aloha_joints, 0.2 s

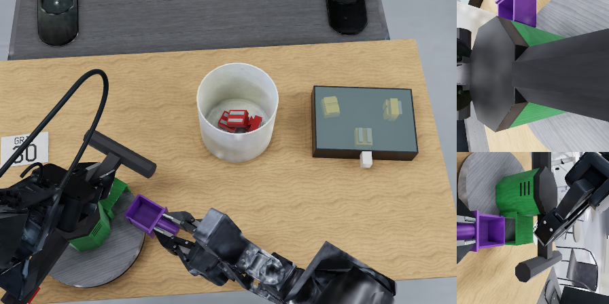R joints 2 -24 45 -102 -8 15 9, 339 62 87, 52 75 -42, 82 -57 0, 18. L joints -90 54 -138 -116 -92 3 -28, 411 158 140, 55 -38 -74, 56 83 0, 20. Camera 121 -14 895, 39 -3 -92, -7 -100 0
[-1.575, 0.949, -2.412, -2.020, -1.600, 0.050, -0.496, 0.19, 0.043, -0.414, 0.786, -1.772, -0.144, 0.258, 0.154, 0.17]

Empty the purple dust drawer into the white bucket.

[-1.575, 0.949, -2.412, -2.020, -1.600, 0.050, -0.496, 0.00, 0.016, -0.386, 0.792, -1.737, -0.144, 0.257, 0.168, 0.00]
